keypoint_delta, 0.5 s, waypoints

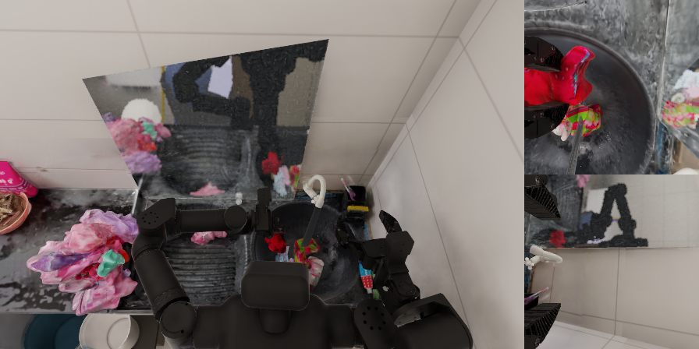R 277 782 372, -13 28 95, 99 -1 14, 105. L 77 1218 489, 25 95 20, 97 -25 -3, 38. Camera 1264, 2 85 53, 100 -2 0

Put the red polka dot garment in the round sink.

L543625526468507503541489501
